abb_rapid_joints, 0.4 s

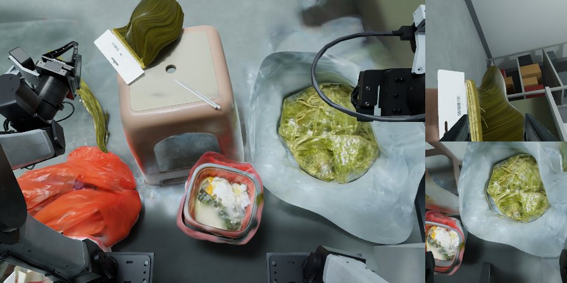R joints -13 77 99 -85 -5 -12, 272 -277 719, 45 -1 -89, 0 -100 1, 98. L joints 22 106 41 57 36 -71, 464 307 561, 96 -25 -11, 4 -27 96, 41. Camera 57 -13 1130, 33 1 -95, 0 -100 -1
T_ROB_R: MoveAbsJ [-12.6,77.4,98.7,-85.0,-5.2,-11.9], vmax, fine, tool0;
T_ROB_R: g_MoveTo 98.2;
T_ROB_L: MoveAbsJ [21.6,106.0,41.0,57.2,35.5,-70.7], vmax, fine, tool0;
T_ROB_L: g_MoveTo 40.8;

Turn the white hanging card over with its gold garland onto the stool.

T_ROB_L: MoveAbsJ [18.2,116.6,41.6,71.7,27.9,-84.9], vmax, fine, tool0;
T_ROB_L: g_MoveTo 40.5;
